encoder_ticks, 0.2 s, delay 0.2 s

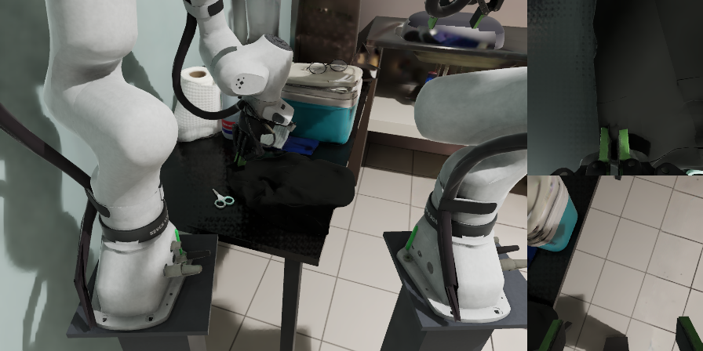R joints -4 -62 -7 -161 -3 125 -6, 345 -364 394, 44 0 -90, 0 -100 0, 91. L joints -42 7 8 -154 35 152 -5, 331 120 47, 10 27 -96, -84 -49 -22, 9. Camera -530 81 613, 81 -2 -58, -2 -100 0
2000,1343,1968,219,2017,3474,1983,91,1569,2124,2143,297,2442,3777,1989,9

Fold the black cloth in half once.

2000,1343,1968,219,2017,3474,1983,91,1456,2077,2031,447,2368,3385,1832,0
